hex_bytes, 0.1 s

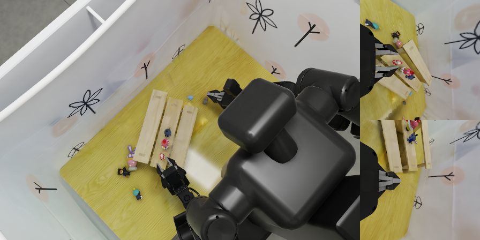R 119 1191 371, -74 58 33, 41 1 91, 0. L -63 1176 97, -46 57 68, 83 0 56, 32. Camera 1349, 0 98 22, 100 0 0

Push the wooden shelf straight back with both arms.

78B78F8268188117D8FFF75D82E7E07F680880BB41
